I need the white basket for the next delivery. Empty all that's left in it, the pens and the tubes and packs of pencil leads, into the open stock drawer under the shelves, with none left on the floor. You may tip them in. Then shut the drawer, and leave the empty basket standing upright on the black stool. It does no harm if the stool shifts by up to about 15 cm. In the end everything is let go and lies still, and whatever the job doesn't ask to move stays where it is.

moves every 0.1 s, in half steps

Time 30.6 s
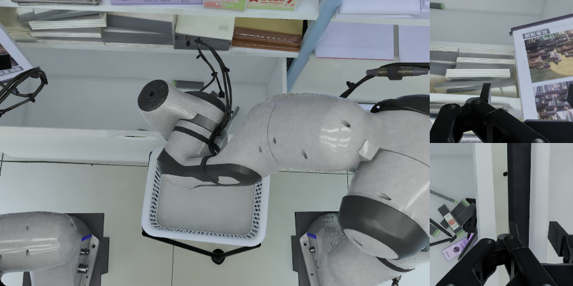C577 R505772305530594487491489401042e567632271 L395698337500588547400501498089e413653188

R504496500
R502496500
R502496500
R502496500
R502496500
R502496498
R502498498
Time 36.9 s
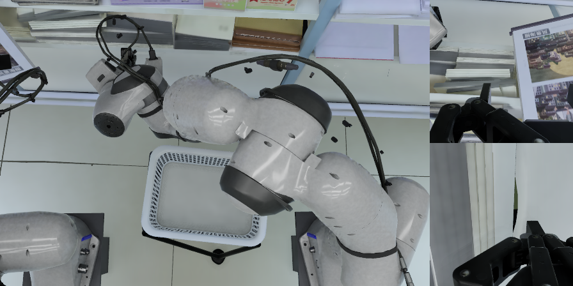C577 R451779376500566575498575434002e532663285 L395698337500588547400501498089e413653188

R511482430498502496540
R518480425496504496540
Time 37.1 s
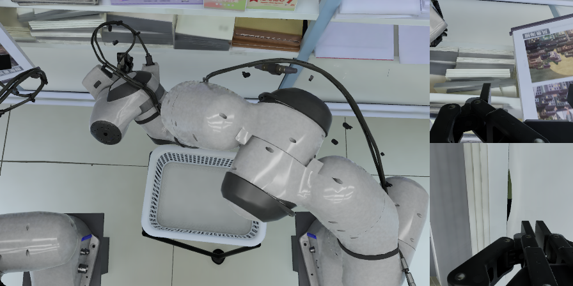C577 R450777372499565576499576435016e532661283 L395698337500588547400501498089e413653188

R525488443496504496540
R527472435492506496540
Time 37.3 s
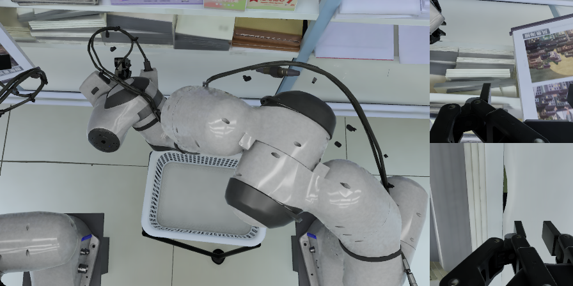C577 R449775367499565576499576435033e533658280 L395698337500588547400501498089e413653188

R530456423488506495540
R529464437488506493540
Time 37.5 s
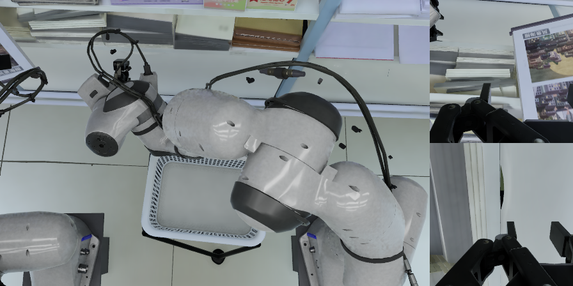C577 R449771363499567574496574433050e535655279 L395698337500588547400501498089e413653188

R528478455490504492540
R529498477494502490534
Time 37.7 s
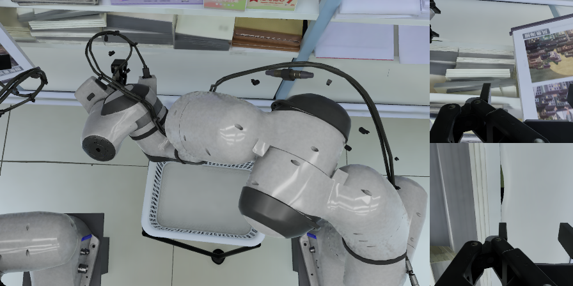C577 R449768360499568574496574432067e537653277 L395698337500588547400501498089e413653188

R529514489494502490526
R526520493494502490517
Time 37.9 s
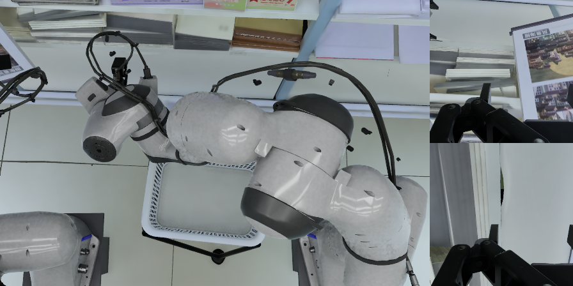C577 R451768359499568573496573432084e537652277 L395698337500588547400501498089e413653188

R522518495494502490509
R516512497496500492500
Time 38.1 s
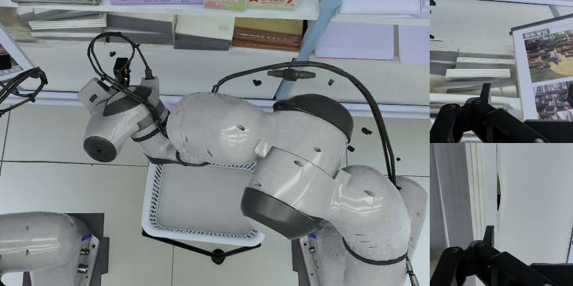C577 R452769359501569573498573431089e537652277 L395698337500588547400501498089e413653188

R508508498
R504504502
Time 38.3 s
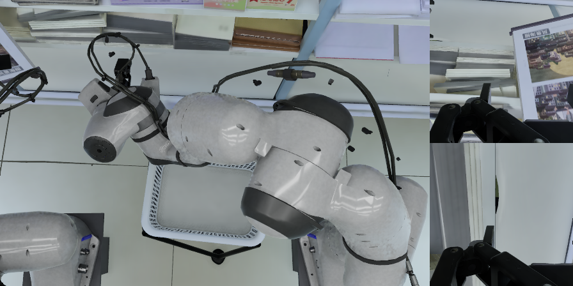C577 R453770358502569572499572431089e537652277 L395698337500588547400501498089e413653188

hold
hold
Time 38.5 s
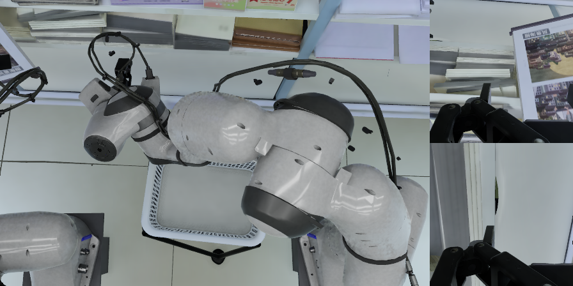C577 R453770359503569572499572431089e538652277 L395698337500588547400501498089e413653188

hold
hold
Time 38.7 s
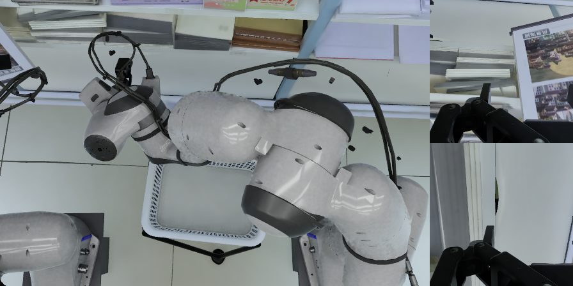C577 R453770359503569572499572431089e538652278 L395698337500588547400501498089e413653188

hold
hold
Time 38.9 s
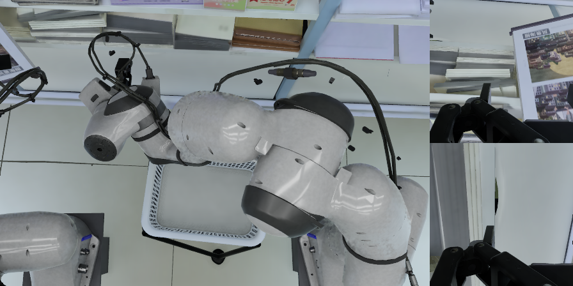C577 R453770359503569572499572431089e538652278 L395698337500588547400501498089e413653188

hold
hold
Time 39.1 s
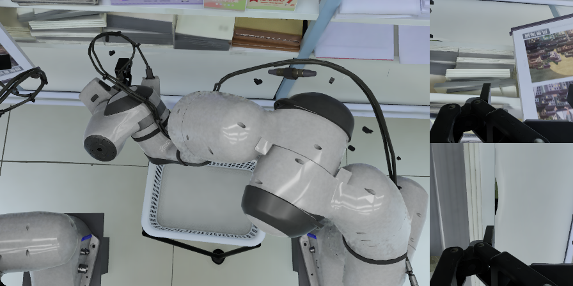C577 R453770359503569572499572431089e538652278 L395698337500588547400501498089e413653188

hold
hold
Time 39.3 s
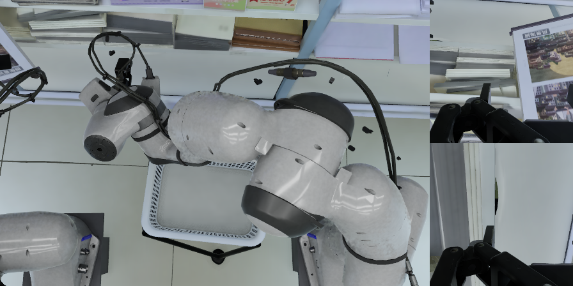C577 R453770359503569572499572431089e538652278 L395698337500588547400501498089e413653188

hold
hold
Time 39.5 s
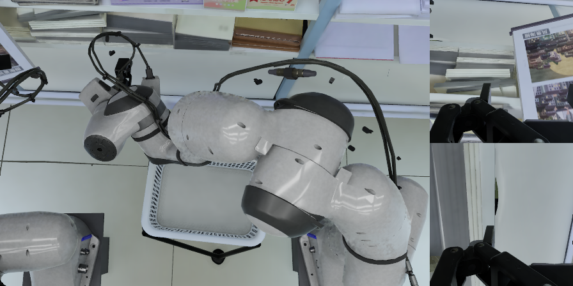C577 R453770359503569572499572431089e538652278 L395698337500588547400501498089e413653188

hold
hold
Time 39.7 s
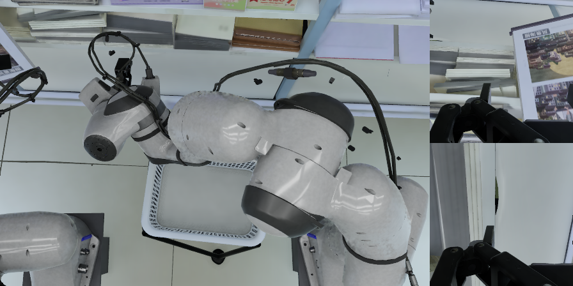C577 R453770359502569572499572431089e538652278 L395698337500588547400501498089e413653188

done
